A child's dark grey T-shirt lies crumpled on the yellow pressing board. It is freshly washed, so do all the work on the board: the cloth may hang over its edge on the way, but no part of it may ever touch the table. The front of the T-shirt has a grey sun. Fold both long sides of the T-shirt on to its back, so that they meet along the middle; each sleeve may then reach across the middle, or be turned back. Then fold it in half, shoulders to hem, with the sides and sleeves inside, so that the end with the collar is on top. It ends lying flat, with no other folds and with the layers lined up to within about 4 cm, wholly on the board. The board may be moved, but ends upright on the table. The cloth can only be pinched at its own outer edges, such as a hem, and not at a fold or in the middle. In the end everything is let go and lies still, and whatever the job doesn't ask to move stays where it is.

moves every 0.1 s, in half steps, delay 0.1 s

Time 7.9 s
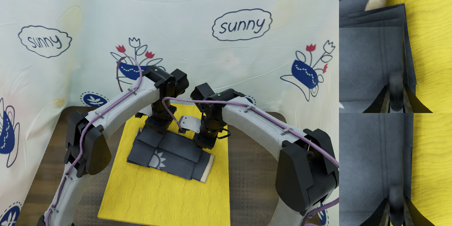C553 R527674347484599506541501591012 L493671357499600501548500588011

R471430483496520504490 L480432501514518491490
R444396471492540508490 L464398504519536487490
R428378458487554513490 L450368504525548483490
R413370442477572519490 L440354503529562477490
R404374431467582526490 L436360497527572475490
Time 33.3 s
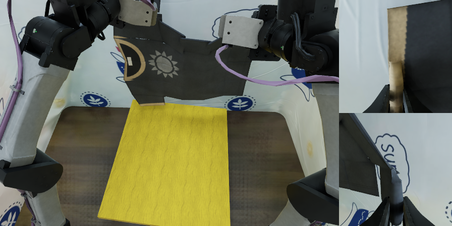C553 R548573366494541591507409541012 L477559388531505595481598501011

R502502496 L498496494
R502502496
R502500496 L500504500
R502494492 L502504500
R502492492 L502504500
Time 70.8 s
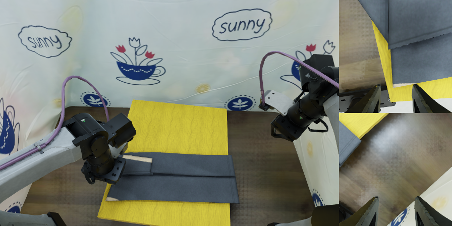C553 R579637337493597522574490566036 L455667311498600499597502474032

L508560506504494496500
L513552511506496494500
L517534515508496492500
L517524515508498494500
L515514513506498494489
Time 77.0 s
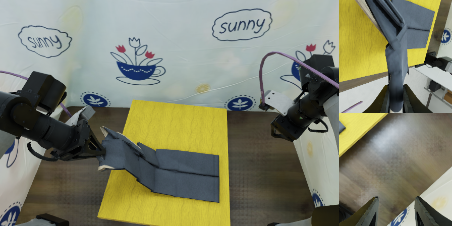C553 R579637337494597523574490566036 L458631315560580505580440505011

hold
L512498505498504498490
L525494511494506492490
L557486521485514487490
L586482530475520483490
L624480528473524487490
L645482523472524493490
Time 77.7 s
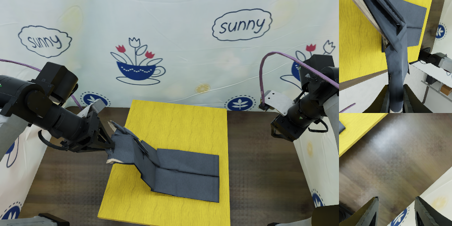C553 R579637337494597523574490566036 L466628319563577497577437502011

L658490504476520505490
L660498498481512513490
L656522488485506521490
L650542489489502527490
L638572489492498532490
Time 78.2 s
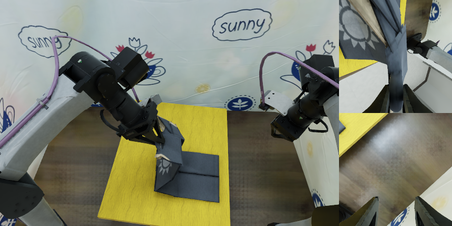C553 R579637337494597523574490566036 L498626318559578477579439495011

L632594491496496536490
L616618492498494540490
L608630493502494540490
L588628496504494536490
L574620496506492532490
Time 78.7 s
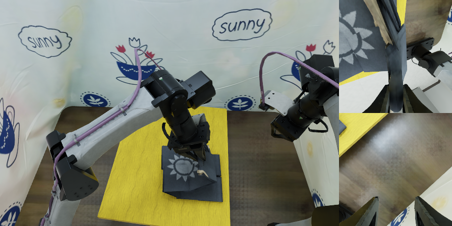C553 R579637337494597523574490566036 L524644314541587473589456493012

L550592500505492526490
L536570500505492520490
L520544501505494514490
L506532500503496512490
L502526498502498510490
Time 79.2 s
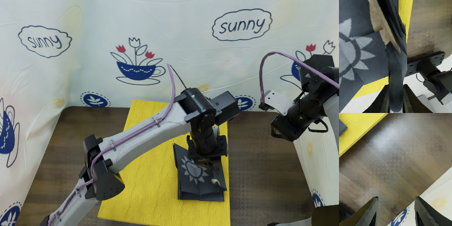C553 R579637337494597523574490566036 L533656315533591476593464494011

L500528496500498510490
L500530496500498510490
L500530496500498510490
L500528494499498510490
L500524496498500508490
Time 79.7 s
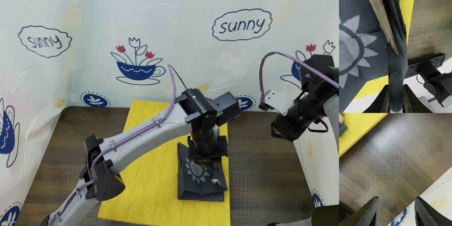C553 R579637337494597523574490566036 L533657314532592477594466494011

L498516500
L498506500
L496496500
L496494500
L496494498
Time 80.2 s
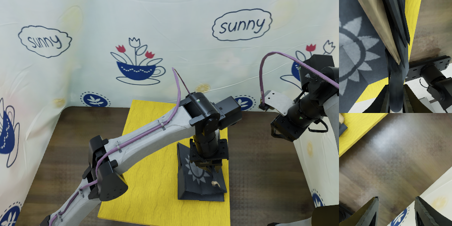C553 R579637337494597523574490566036 L533660314529593477595469494011

L498494500
L498494500
L500494500
hold
hold
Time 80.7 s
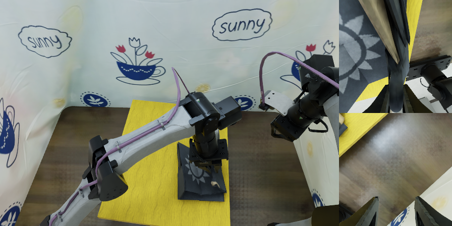C553 R579637337494597523574490566036 L533660314529593477595469494011

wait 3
L496490500500498498490
L490482499
L476460497500496494490
L462438494498494490490
L444404493497492484490
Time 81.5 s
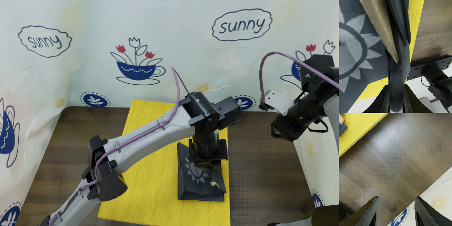C553 R579637337494597523574490566036 L531659313528593476595470495011

L436378499499490474490
L422368502499488470490
L412372498498490468490
L406378499498490466490
L402384499498492464490
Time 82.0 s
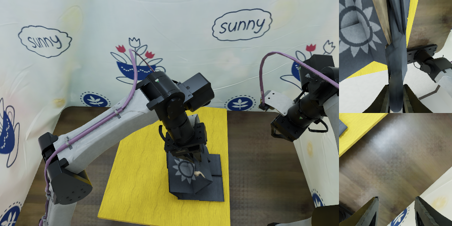C553 R579637337494597523574490566036 L517638314541588479591458502011

L394404499498494464490
L386422498500498464490
L374454496502500468490
L372474494506500470490
L374496494513500471490
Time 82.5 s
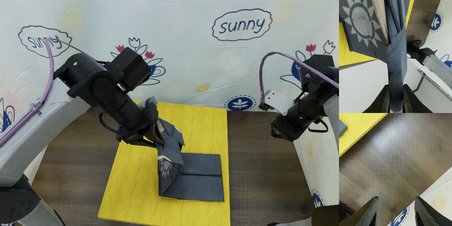C553 R579637337494597523574490566036 L492624317558580484581443512011

L380508494519502473490
L388518494527502483490
L392524495536502492490
L406526495540506508490
L416528496543508522490
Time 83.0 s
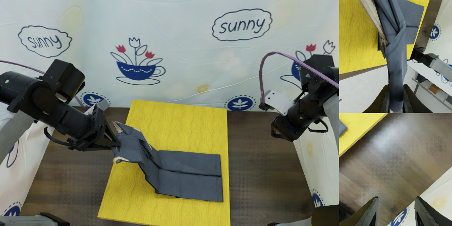C553 R579637337494597523574490566036 L465628318565576497576436513011

L438524499537510526490
L450522500529508527490
L468516504519506519490
L480512505513504511490
L488508503508502506490
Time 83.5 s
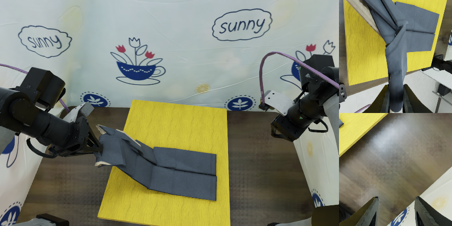C553 R579637337494597523574490566036 L455631317554583509584445500011

L492506500506502504490
L494504500
L496502500
hold
hold
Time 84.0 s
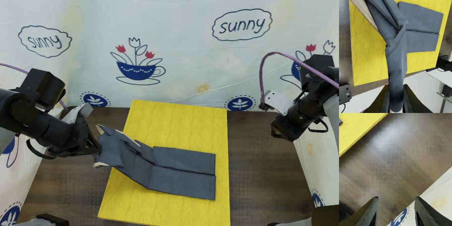C553 R579637337494597523574490566036 L454632317552585510585448498011

hold
hold
hold
hold
hold
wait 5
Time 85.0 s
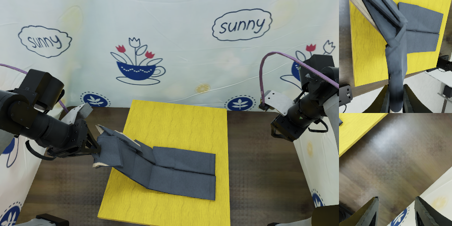C553 R579637337494597523574490566036 L454632317552585510585448497011

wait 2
L508502506496502496490
L517504511492504494490
L541508524484512491490
L564508533477518487490
L594500535475522483490
L615492526475524483490
L631482509475520487490
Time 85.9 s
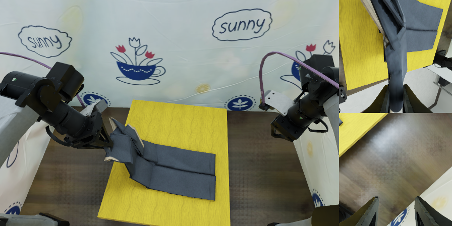C553 R579637337494597523574490566036 L463635323555584496584445498011

L636480497476514493490
L631486485480508501490
L627494480480504509490
L607504481485500513490
L591514487489496517490
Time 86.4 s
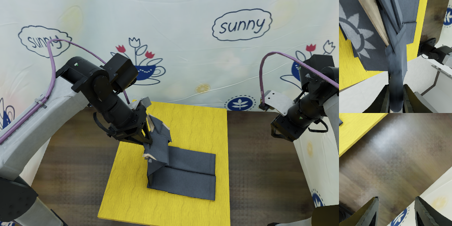C553 R579637337494597523574490566036 L489633323554582480582444492011

L560518491491494516490
L542514494495494514490
L522510497497494510490
L512506495496496506490
L506502496496498504490
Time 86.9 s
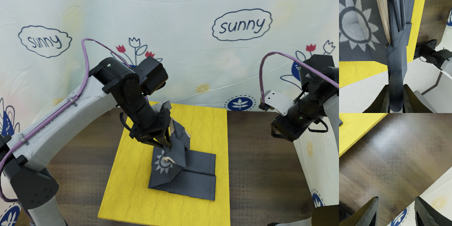C553 R579637337494597523574490566036 L499636322548585478586449494011

L506502496
L506502496
L506504494
L504504494
L502502494
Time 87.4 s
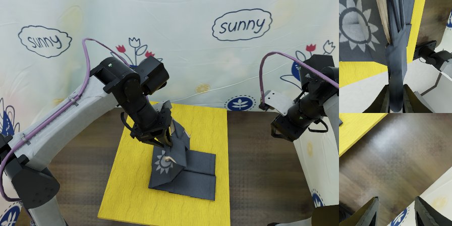C553 R579637337494597523574490566036 L500636322548585479586450495011

L500500496
hold
hold
hold
hold
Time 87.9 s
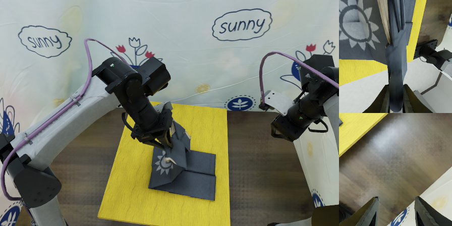C553 R579637337494597523574490566036 L500636321547585477587451496011

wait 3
L502506498
L504510496502504502490
L508522494502510504490
L512532491504516506490
L515548489502522510490
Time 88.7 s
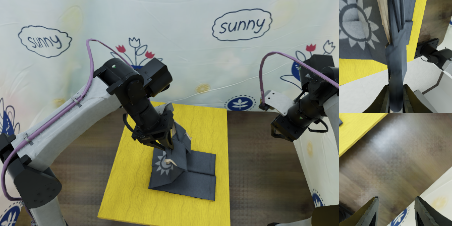C553 R579637337494597523574490566036 L501637320546586477587452493011

L515558489504528510490
L517568489502528510490
L517572489502526506490
L518578491502516494490
L520584495501508484490
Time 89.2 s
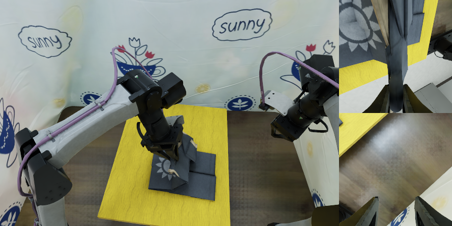C553 R579637337494597523574490566036 L504648317536588470588457481011

L518580499501502474490
L522556505504498460490
L521532511507498448490
L517520515505496442490
L515504521505498446490
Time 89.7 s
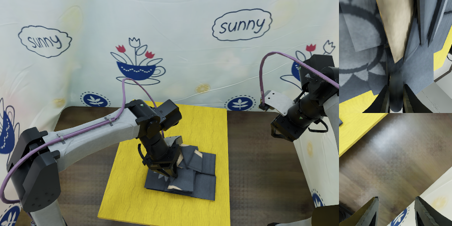C553 R579637337494597523574490566036 L504668313543583466584449483011

L515494519506500452490
L517482515508502464526
L510482509507502474526
L506480508507502482520
L502480506505502486500
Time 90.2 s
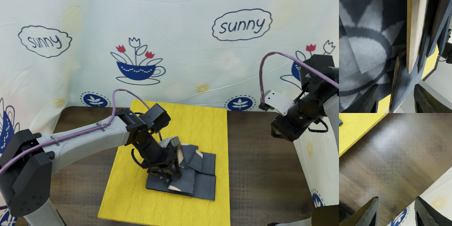C553 R579637337494597523574490566036 L505670315558575466575435484036

L498480504503502488500
L498480504503500488500
L498484502503500490500
L498490500502500494500
hold
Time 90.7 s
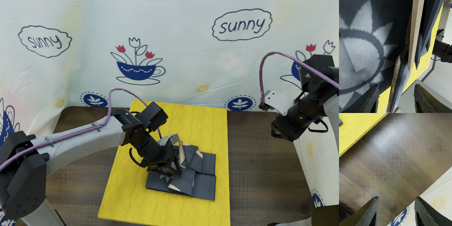C553 R579637337494597523574490566036 L505668315562572468571432483036

hold
L500504500
L500504500
L500504500
L500504500
L500504500
L500504500
hold
L500504500
hold
L496498502
L492490502
R496500500498502502500 L482474509
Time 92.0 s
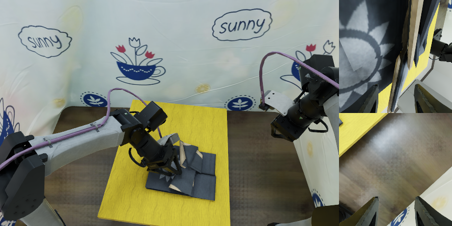C553 R579637337494597523574490566036 L505667315563571468570431483036

R492500498498504502500 L475456513
R465500490498514502500 L449436523506506506500
R443500483496526502500 L427424526511510511500
R402502469496544502500 L387426528521518523500
R384504458496562502500 L355440527528524535500
